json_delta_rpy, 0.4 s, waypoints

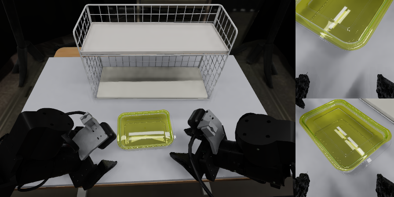R 151 -70 72, 48 68 -55, 80 -60 -4, 75. L 147 123 43, 39 -55 -74, -82 -58 0, 75. Camera -18 31 464, 62 -5 -78, -5 -100 2

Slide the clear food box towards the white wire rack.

{"right": {"position": {"x": 8.6, "y": -1.1, "z": 5.3}, "rotation": {"roll": -0.6, "pitch": -2.2, "yaw": -3.0}}, "left": {"position": {"x": 12.8, "y": -15.8, "z": 29.7}, "rotation": {"roll": -6.5, "pitch": -4.6, "yaw": 1.2}, "grip": 0.81}}
